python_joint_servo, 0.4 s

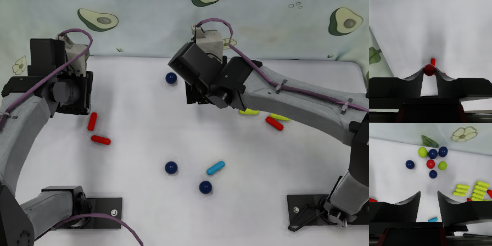R joints 54 105 79 -37 25 42, 287 1 97, 58 8 -81, 11 -99 -2, 49. L joints 0 72 45 -38 3 6, 257 306 79, 43 -5 -90, -12 -99 0, 33. Camera -52 54 819, 33 -1 -94, -1 -100 0
right.servo_j([0.948, 1.836, 1.387, -0.654, 0.435, 0.738])
right.gripper.move(0.049)
left.servo_j([0.002, 1.258, 0.794, -0.664, 0.046, 0.107])
left.gripper.move(0.033)

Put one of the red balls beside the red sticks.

right.servo_j([0.858, 1.986, 1.531, -0.665, 0.454, 0.751])
right.gripper.move(0.048)
left.servo_j([0.202, 1.289, 0.651, -0.514, 0.041, 0.106])
left.gripper.move(0.000)
